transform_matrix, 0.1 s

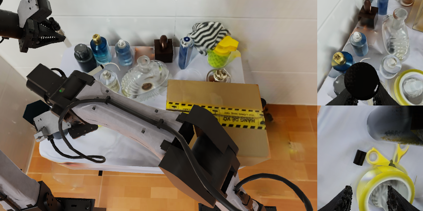R 230 195 101, 12 33 -94, 84 47 28, 39. L 420 237 233, 32 -70 -64, -93 -37 -7, 17. Camera 15 -42 678, 43 3 -90, 4 -100 -1
right matrix: -0.532 0.837 0.124 0.230 0.818 0.471 0.331 0.195 0.219 0.277 -0.935 0.101; gripper: 0.039
left matrix: 0.186 -0.928 0.322 0.420 -0.611 -0.366 -0.702 0.237 0.769 -0.066 -0.635 0.233; gripper: 0.017

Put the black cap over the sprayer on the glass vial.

right matrix: -0.524 0.841 0.133 0.224 0.841 0.486 0.237 0.195 0.135 0.236 -0.962 0.076
left matrix: 0.186 -0.928 0.322 0.420 -0.611 -0.366 -0.702 0.237 0.769 -0.067 -0.635 0.233; gripper: 0.003
